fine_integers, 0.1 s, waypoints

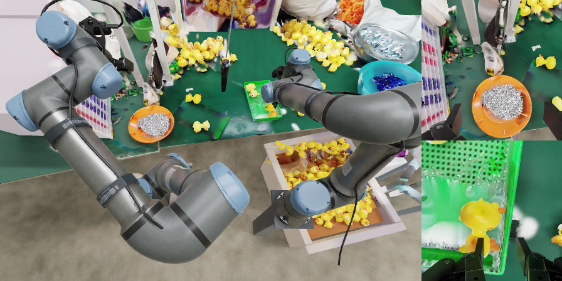R 495 -296 71, 0 0 -100, 27 -96 0, 39. L 376 370 418, 48 1 -88, 2 -100 0, 88. Camera -189 39 1001, 46 1 -89, 1 -100 0
49502,-29621,7078,-31109,-4236,-14,3857,37612,37006,41842,-30418,-244,-7707,8759

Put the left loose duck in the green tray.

50764,-35949,6932,-30055,-9051,64,3919,37612,37006,41841,-30419,-245,-7706,8760
